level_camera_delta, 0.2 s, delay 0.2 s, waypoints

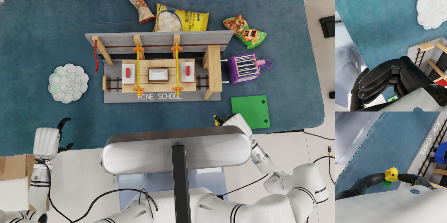R 203 1064 121, -52 79 33, -53 -60 60, 22, tips 2 101 117, -13 123 146, -18 70 92, -34 75 80, -51 77 69. L -361 986 71, 47 81 34, 1 -39 92, 88, tips 2 77 136, 15 155 146, 20 69 88, 37 74 78, 53 78 69. Camera 1127, 0 99 15, 100 0 0

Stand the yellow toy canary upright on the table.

R506500500489510518490t500500500i500501500 L500500500499500501506t500500500i500499500
